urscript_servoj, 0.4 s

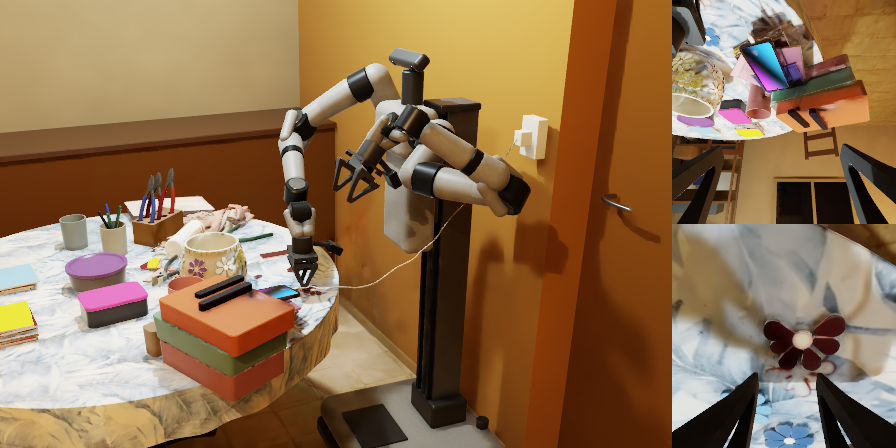R joints -59 17 -88 -94 -38 -8 -66, 329 74 28, 1 0 -100, 6 100 0, 43. L joints 51 78 114 -139 18 -68 -87, 277 262 333, 59 1 -81, -3 100 -1, 89. Camera 797 1715 816, -31 -89 -34, -95 33 0
servoj([-1.0286, 0.3015, -1.5350, -1.6425, -0.6630, -0.1368, -1.1575]) # right
rq_move(133) # right
servoj([0.8890, 1.3579, 1.9934, -2.4248, 0.3195, -1.1837, -1.5161]) # left
rq_move(2) # left

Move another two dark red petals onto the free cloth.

servoj([-1.0138, 0.2655, -1.5254, -1.6097, -0.6628, -0.1296, -1.1668]) # right
rq_move(130) # right
